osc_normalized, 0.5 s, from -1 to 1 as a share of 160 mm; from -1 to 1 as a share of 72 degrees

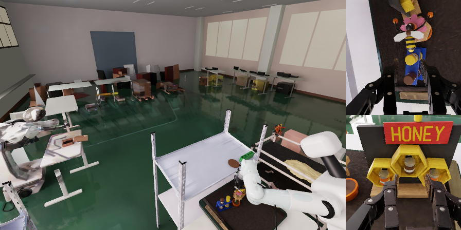R 482 -96 152, 92 23 -32, 25 -97 0, 38. L 499 157 302, 30 -32 -90, -94 8 -34, 33. Camera -117 1122 1421, 79 -45 -42, -49 -87 0

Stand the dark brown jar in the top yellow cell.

done
